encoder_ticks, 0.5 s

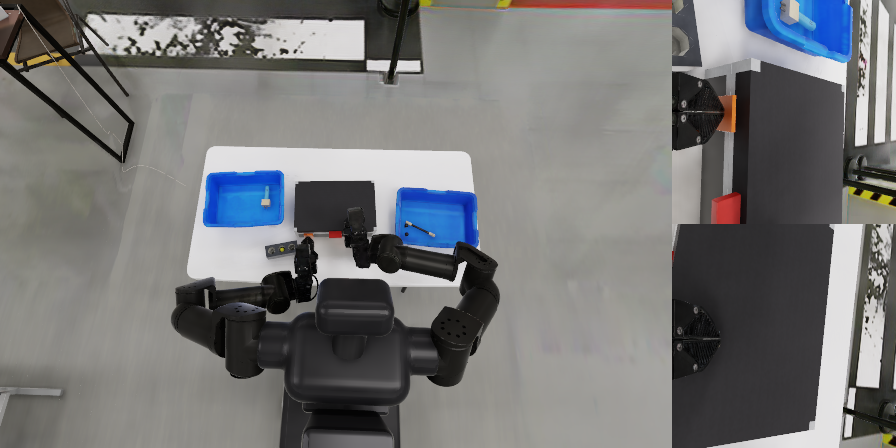R joints -53 -37 86 -115 -92 10 -68, 443 -8 111, 67 14 -73, 21 -98 0, 0. L joints -27 54 -84 -123 62 -9 71, 368 149 75, 82 5 -57, 6 -100 0, 0. Camera 26 19 1330, 31 2 -95, 5 -100 0
1446,1629,3023,742,1002,2167,1271,0,1738,2663,1087,654,2748,1944,2861,0

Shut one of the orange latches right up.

1448,1628,3026,749,998,2172,1274,0,1745,2660,1108,657,2755,1956,2854,0
